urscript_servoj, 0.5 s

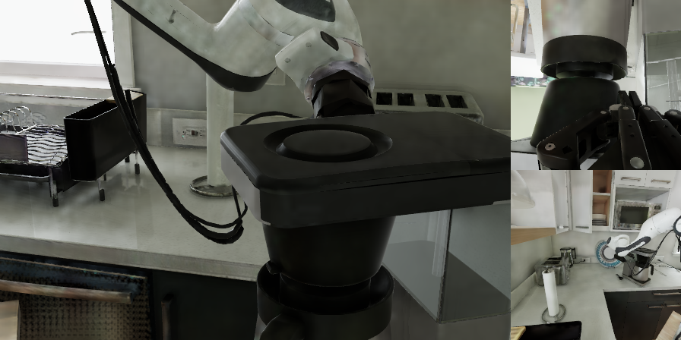R joints -21 13 20 -106 -61 93 122, 548 -246 259, -22 -83 -51, 97 -25 0, 0. Camera 253 -821 501, 28 91 -32, 96 -30 0
servoj([-0.3637, 0.2208, 0.3449, -1.8581, -1.0726, 1.6316, 2.1294])
rq_move(254)

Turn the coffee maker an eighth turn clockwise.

servoj([-0.3295, 0.2029, 0.3849, -1.8299, -0.9610, 1.5680, 2.1431])
rq_move(255)
